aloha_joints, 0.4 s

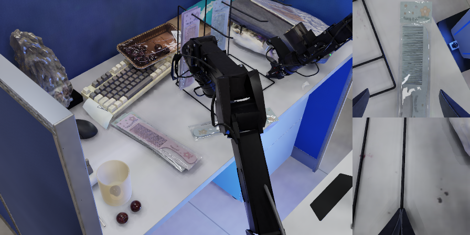R joints 4 103 49 5 -4 13, 420 -257 12, 61 10 -78, -5 -98 -17, 4. L joints -29 135 122 -71 25 85, 383 7 66, -18 -44 -88, -91 41 -2, 87. Camera -135 694 843, 52 -49 -70, -69 -73 0
[-0.504, 2.365, 2.127, -1.236, 0.444, 1.477, 0.99, 0.065, 1.792, 0.848, 0.093, -0.067, 0.221, 0.05]

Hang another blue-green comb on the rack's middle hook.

[-0.502, 2.358, 2.110, -1.241, 0.457, 1.477, 1.00, 0.065, 1.792, 0.848, 0.093, -0.067, 0.221, 0.00]
